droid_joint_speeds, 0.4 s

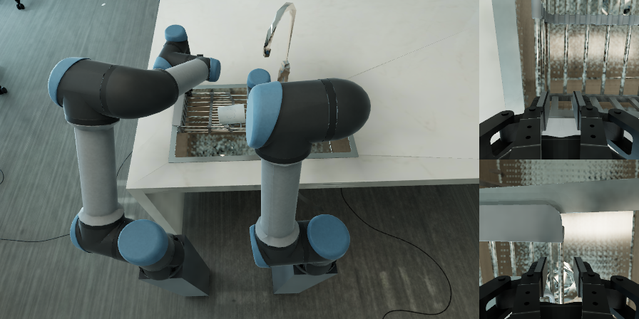R joints -176 -69 121 -148 -91 96, 516 -88 22, 12 0 -99, -99 4 -12, 26. L joints -196 -54 88 -124 -90 74, 688 193 41, 0 0 -100, -100 0 0, 24. Camera -192 -20 989, 49 0 -87, -3 -100 -2

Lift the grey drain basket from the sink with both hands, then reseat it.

[0.00, 0.08, 0.01, -0.09, 0.00, 0.00, 0.69, 0.00, 0.01, 0.01, -0.02, 0.00, 0.00, 0.71]
